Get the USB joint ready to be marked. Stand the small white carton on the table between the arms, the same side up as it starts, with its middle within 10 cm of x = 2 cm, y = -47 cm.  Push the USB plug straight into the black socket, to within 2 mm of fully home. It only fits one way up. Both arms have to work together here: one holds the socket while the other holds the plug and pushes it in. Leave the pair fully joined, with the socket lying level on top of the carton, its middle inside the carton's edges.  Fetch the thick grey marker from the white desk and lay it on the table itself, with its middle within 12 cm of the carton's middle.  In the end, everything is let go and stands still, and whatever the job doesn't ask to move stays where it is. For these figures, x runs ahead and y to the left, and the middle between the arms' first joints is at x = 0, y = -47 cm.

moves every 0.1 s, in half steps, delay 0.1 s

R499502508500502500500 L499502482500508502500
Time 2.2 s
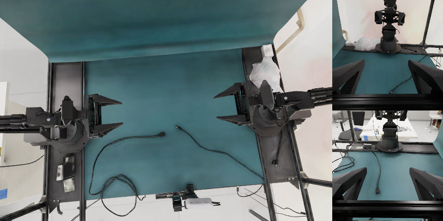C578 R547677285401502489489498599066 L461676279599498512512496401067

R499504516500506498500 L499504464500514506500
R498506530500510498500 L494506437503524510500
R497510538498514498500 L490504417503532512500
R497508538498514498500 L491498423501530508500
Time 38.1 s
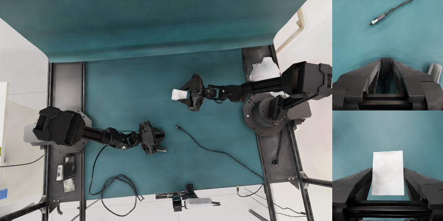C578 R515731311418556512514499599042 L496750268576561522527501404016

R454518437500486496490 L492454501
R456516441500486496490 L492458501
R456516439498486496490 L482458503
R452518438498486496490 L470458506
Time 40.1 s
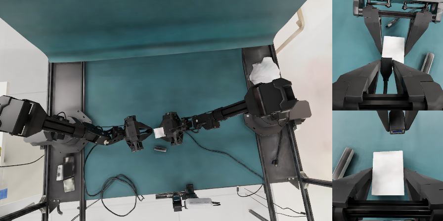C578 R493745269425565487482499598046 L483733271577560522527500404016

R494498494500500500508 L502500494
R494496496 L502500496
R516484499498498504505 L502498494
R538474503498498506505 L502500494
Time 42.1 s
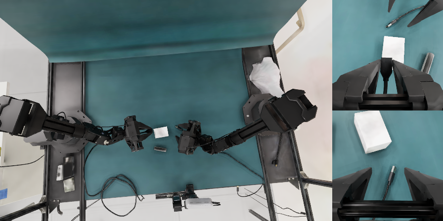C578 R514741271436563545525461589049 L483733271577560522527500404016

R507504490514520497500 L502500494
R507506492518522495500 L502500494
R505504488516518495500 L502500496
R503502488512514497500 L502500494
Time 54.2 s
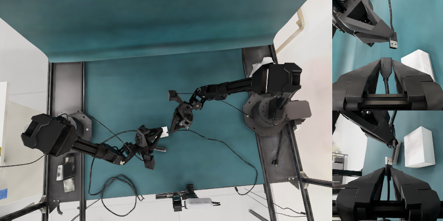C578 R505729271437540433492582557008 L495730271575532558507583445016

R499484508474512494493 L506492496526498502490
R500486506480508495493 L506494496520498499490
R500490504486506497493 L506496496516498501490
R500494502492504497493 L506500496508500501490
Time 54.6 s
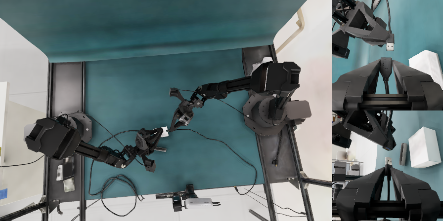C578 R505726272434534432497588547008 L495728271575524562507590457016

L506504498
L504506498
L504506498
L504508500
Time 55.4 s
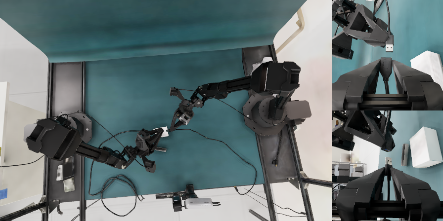C578 R505726273434533432499589545008 L495728270575523562507590458016

L504502500
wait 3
R496500500
R492498499
R490498499502500500493
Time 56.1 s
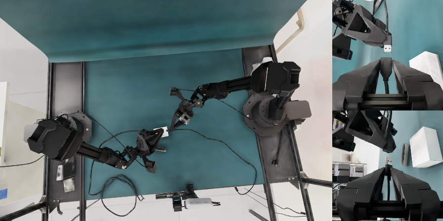C578 R505726273434533432499590545007 L496729270575523562507590458016

R486496499
R486496499
R490498499
R492496497
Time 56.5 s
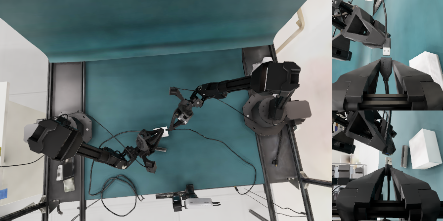C578 R504726273434533433500589545007 L496729270575523562507590458016

R494498498
R494498498
R494498498
R494498498
R494498498
R494498498
R496500498
hold
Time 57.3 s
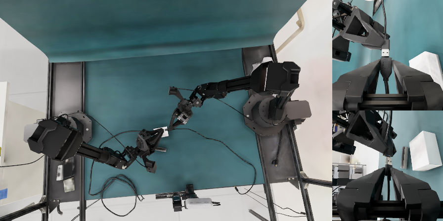C578 R504726273434533433499589545007 L496729270575523562507590458016

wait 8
R500500500
R500500498
R500500496
R498500496
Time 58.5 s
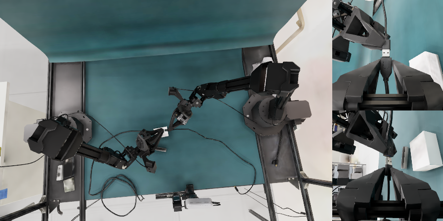C578 R504726273434533433499589545007 L496729270575523562507590458016

hold
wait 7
R498500498
R496500500
R494500498
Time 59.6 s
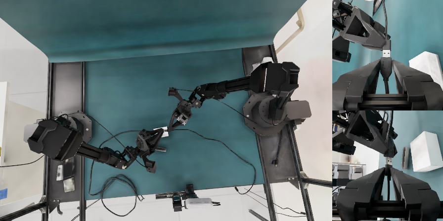C578 R503726272434533433499589545007 L496729270575523562507590458016

R492500499
R492500499
R492500497
R492500497
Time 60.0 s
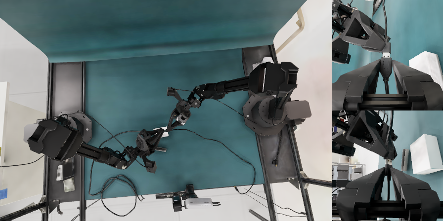C578 R502726272434533433499589546007 L496729270575523562507590458016

R490498497
R492498497
R494498498
R494496498 L502496500
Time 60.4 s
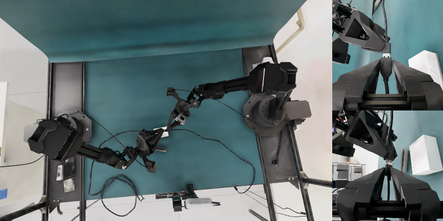C578 R501726272434534433499589546007 L496729270574524562507590458016

R494496498 L502496500
R494496498 L502496500
R494496498 L502496500
R494496498 L502496498
R494496498 L502496500
R490496497500500502493 L502496498
R486496497 L502496500
R482496497500500504493 L502496498
R480496495 L502496498
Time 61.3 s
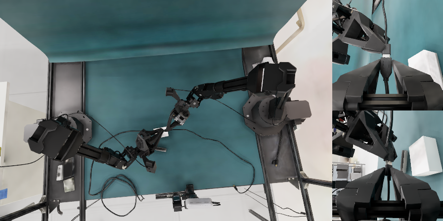C578 R500726272434534433498589546007 L496729270574524562507590458016

R482496497500500504493 L502496498
R480494495 L504494498
R482494497 L506492500
R484490499 L508490501
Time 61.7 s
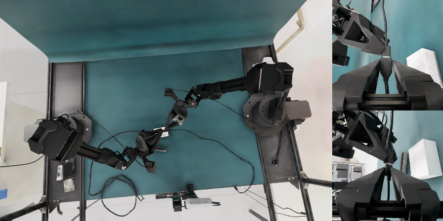C578 R499727272435533432498589546007 L495730270574525563506590457016

R486490497 L508490501
R486488497498502506493 L508490501
R486490497 L508490501
R486488499 L508490501
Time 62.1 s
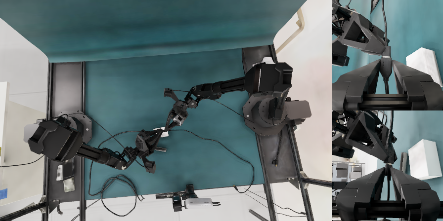C578 R499727272435533432497589546007 L495730270574525563506590457016

R486490499 L510490503
R486490499 L510490503
R486490499 L510488503
R488490499500504504507 L510488503
R490490499 L508490503
R494488500498502502514 L510488503
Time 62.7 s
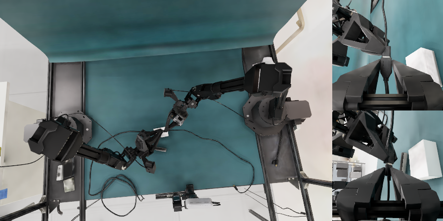C578 R499727272434533432496589546007 L495730270574525563506590457016

R498490500498502502505 L510488503
R502488504500502502508 L506492502
R508490507 L502492500
R506482523500500500505 L502494498
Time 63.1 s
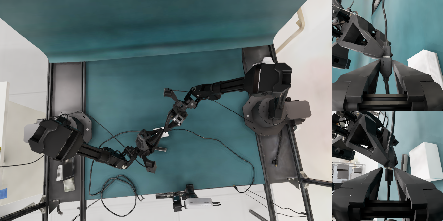C578 R498727272434532432496589546020 L496729270575524562506591458016

R505474538 L502494498
R502464552 L504498500488498497490
R498460562500504506500 L504500500476498496490
R505460546499502508500 L506504500464498495490
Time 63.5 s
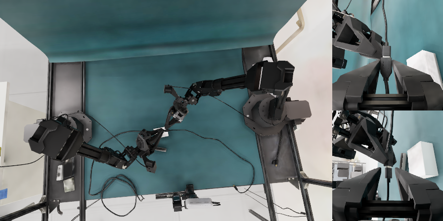C578 R499724278434533432497589545021 L496731270574527561506588453016

R512464535501502508500 L508502503458498493490
R516466523501502508500 L506504502456500493490
R523474518500502506500 L504506504456500495490
R527478518 L502508502456500495490
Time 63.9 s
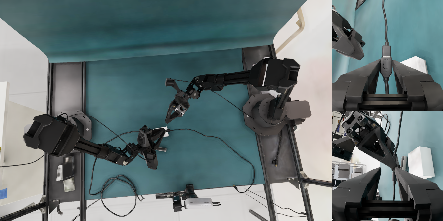C578 R501720281433530432494589546021 L498732270575539553510573432016

R529478518500502506500 L502508502456500497490
R529478518499502508500 L502508502458502497490
R529480516500500506500 L502508502458502495490
R527480518500502506500 L502508502458502495490
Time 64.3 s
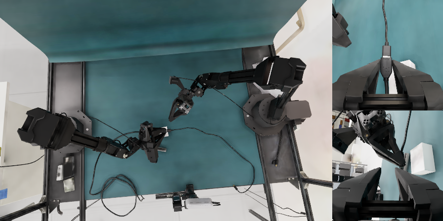C578 R505718283432528432491589545021 L499735271576549542513551415016

R527480518500502506500 L502508502458502497490
R529480518500502506500 L500508502458502497490
R529480516 L502506502458502497490
R527482516500502506500 L500508498462504497490
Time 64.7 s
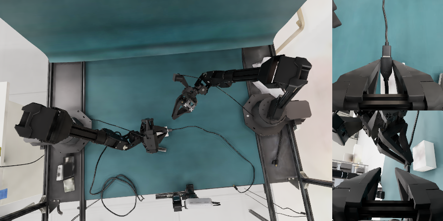C578 R509716285432526432489589545021 L500737271578557527515525404016

R525484514 L500508500470504498490
R521486512 L498504500476504498490
R521488512500502504500 L498504500478504498490
R521488512 L498504500478504498490
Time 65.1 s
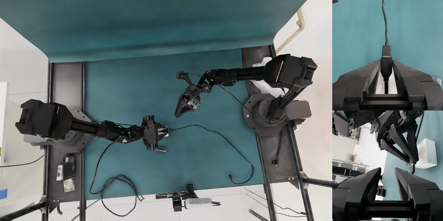C578 R511714286431524432486588545021 L501738271579559516516506401016

R521488514 L498504500478504498490
R517490511500502502500 L496504500486502499490
R511494509 L494504500
R510498505 L492504497
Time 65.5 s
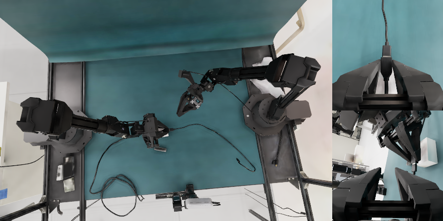C578 R513713287431523432485588545021 L502738272580559510516495401016

R510496505 L494504500
R508496505 L494504500
R508496507 L494504500
R508498507 L494504500
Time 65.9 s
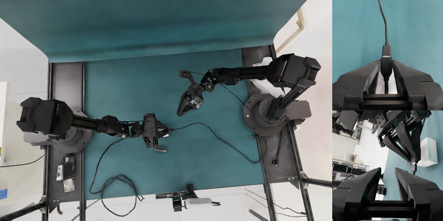C578 R513713287431523432485588545021 L502738271580559509515495401016

R508498507 L494504500
R508496507 L494502500
R508498507 L494504500
R508498507 L494502500
R508498507 L494502500
R508498505 L494504500
R506496504 L496502500
R504498502 L496502500
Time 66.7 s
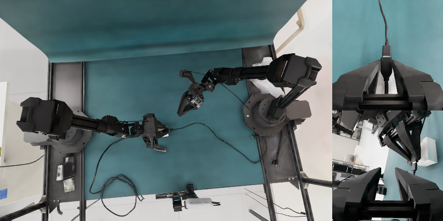C578 R514712287430523432486588545021 L501739272580559509515495401016

R504498502 L496502500
R504500502
L496502500
hold
L496502500
R502498504
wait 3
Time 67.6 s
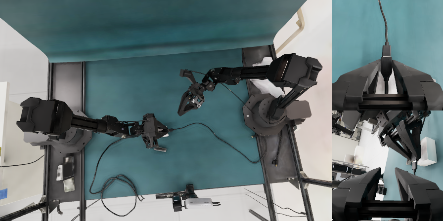C578 R514712288430523432486588545021 L501739272580560509515495401016

hold
R508494503500500502500 L500506500496502500490
R516490505500500504500 L502512500492502499490
R519488509 L502522502494500500490
R521490510500500506500 L500528506
R521488510 L498524502
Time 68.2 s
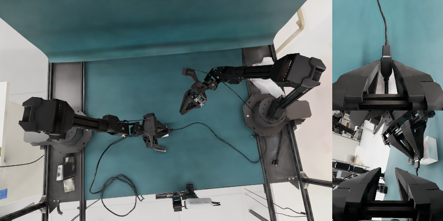C578 R517710289430521432483588545021 L501741271581559507514492401016

R522488508500500504500 L498520502
R518490507 L498516502
R514494505500500504500 L498512502
R506498502 L498508502
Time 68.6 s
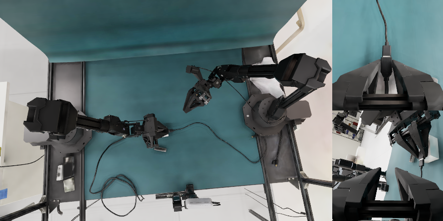C578 R520708290429520432481587545021 L501743271581559507514492401016

L498508502
L496506502498500502508
L496506502
L496504504500500502514
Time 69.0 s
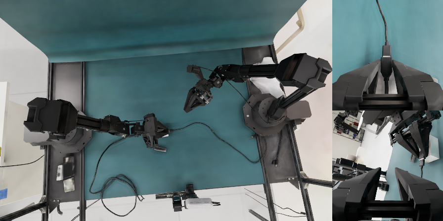C578 R521708290429519432481587545021 L501743271581558506514491401016

L498504504500500502506
L498494504500498504507
L496486504
L492468503500498500500
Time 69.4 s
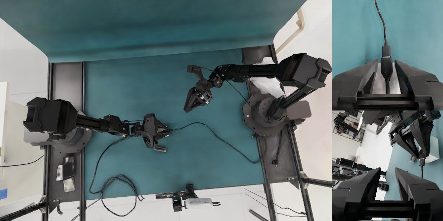C578 R521708290429519432481587545021 L501742271580560507514492401027

L490448501
L466444498501500490508
L442450494501500486508
L444462492501500488500
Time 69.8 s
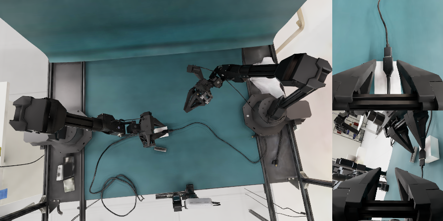C578 R521708291429519432481587545021 L495734272582556508516491402035

L447468488501502488507
L449474488501502488507
L453476489501502488500
L461482489501502490500
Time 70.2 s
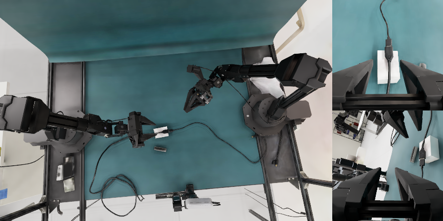C578 R521708291429519432481587545021 L486730271586550508515491402041

L469486490500502494500
L478490492
L482494493500502496500
L484494493
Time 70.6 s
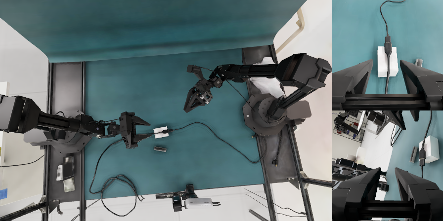C578 R521708291429519432481587545021 L482727271588547509515491402041

L482494493
L483494491500502496500
L482496493
L485496491
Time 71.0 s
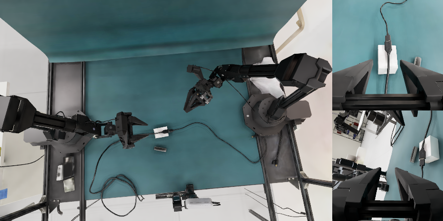C578 R521708291429519432481587545021 L479726270589545508514490402041

L490498493
L496500494
L498504494
L496506494
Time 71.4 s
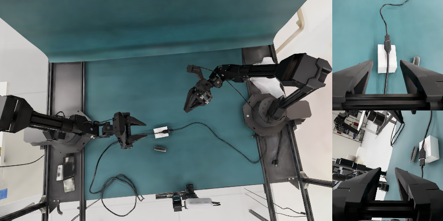C578 R521708291429519432481587545021 L478725270589545508514490401041

L498504496
L498504496
L500504494
L498504494
L500504496
L498504494
L498504494
L500504496
L500504496
L498504494
L498504494
L498504494
L500504496
L498504494
L500504496
L500504496
L500504496
L500504496
L500504496
L500504496
L500504496
L514510497496500502500
L528516498492500503500
L554524500486500505495
L572528505484498505495
L562526508488498505500
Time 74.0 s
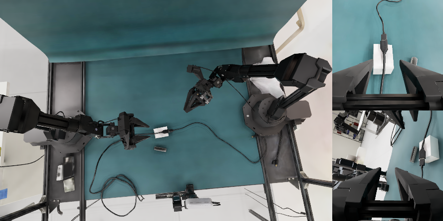C578 R521708291429519432481587545021 L484729269588548505515483403037

L556522508490498505494
L552518506490498503494
L548516505490498503500
L542512507492500503500
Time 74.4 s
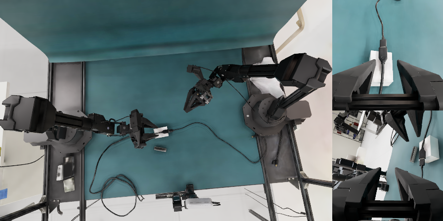C578 R521708291429519432481587545021 L492733270586551502516477404032

L536510507494500504500
L526506506
L522504504496498500500
L522504506
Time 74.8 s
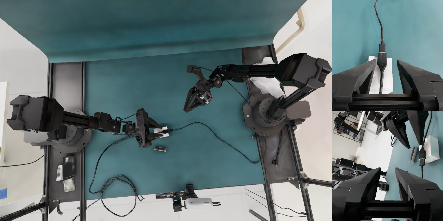C578 R521708291429519432481587545021 L496735270585552500516474405032

L524504506496498500500
L524502508494498500500
L524502506
L520502505
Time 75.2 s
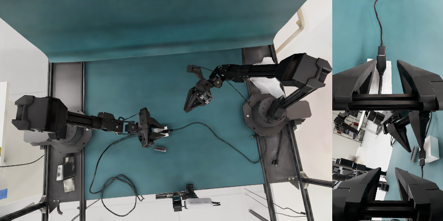C578 R521708291429519432481587545021 L498736270585553499517471406032

L516500505
L512496505
L510494505
L510496505
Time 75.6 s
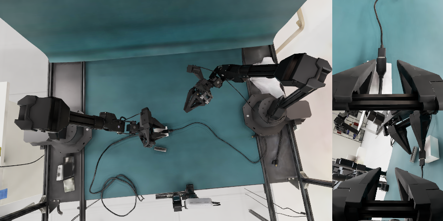C578 R521708291429519432481587545021 L499737270585553499517471406032

L510496505
L510496505
L510496505
L510494505
L506496506
L504498504
L504498502
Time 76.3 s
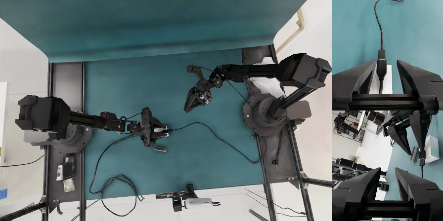C578 R521708291429519432481587545021 L500737271585553499517471406032

L504498502
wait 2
L502506502
L502512502
L502510500
L502508502
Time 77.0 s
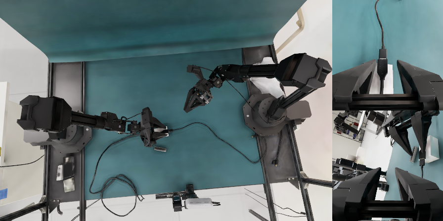C578 R521708291429519432481587545021 L500738271585553499517471406032

L502512502
L502510502
L502512502
L502512502
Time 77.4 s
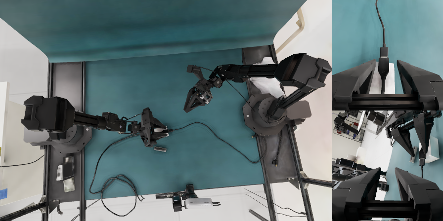C578 R521708291429519432481587545021 L500740271585553499517471406032

L502510500
L502510502
L502512502
L500500500
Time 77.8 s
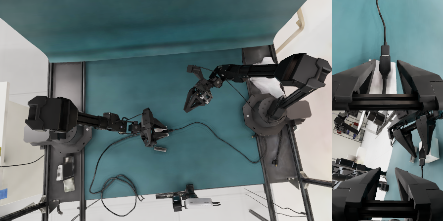C578 R521708291429519432481587545021 L501741271586552499517470406031

L500500500
L498500500
L498498500
L496494498
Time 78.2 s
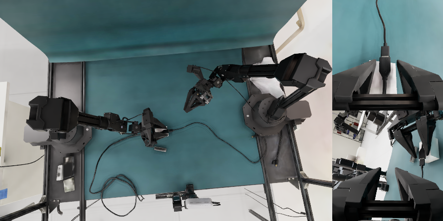C578 R521708291429519432481587545021 L501742271585552499517470406031

L496494498
L496494500
L498494498500500498495
L496496498500500498495
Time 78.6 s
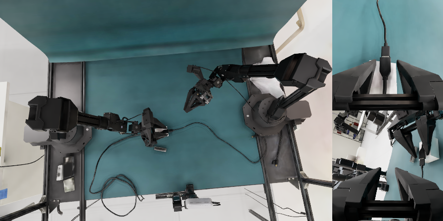C578 R521708291429519432481587545021 L501741271585552499518470406029

L498498498500500498491
L496500496500502500493
L496504498500502500493
L496504498
